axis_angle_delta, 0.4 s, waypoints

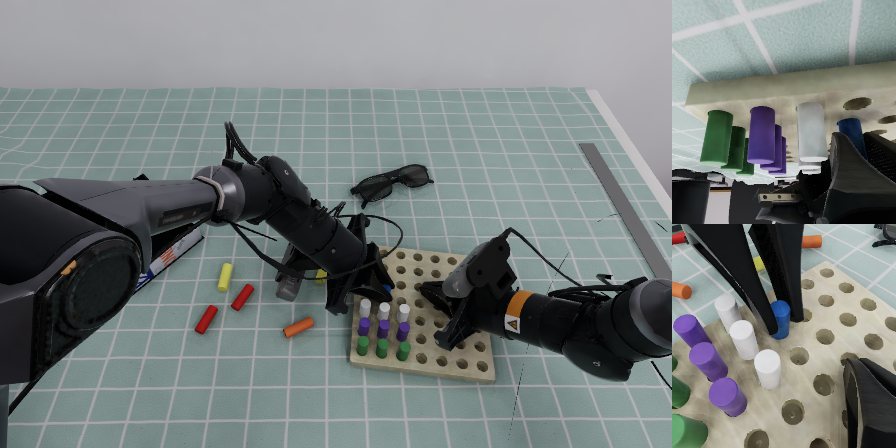R 331 -114 25, 58 60 -55, 71 -70 -1, 0. L 326 -44 38, -17 -66 -73, 97 -25 1, 12. Camera 25 32 554, 63 -2 -78, -2 -100 2

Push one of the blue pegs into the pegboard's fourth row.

right position: -0.2 -0.2 -0.4; rotation: -0.64 0.77 -0.01 2.4
left position: -0.2 0.0 -0.2; rotation: 0.95 0.11 -0.28 0.8; gripper: 2.7
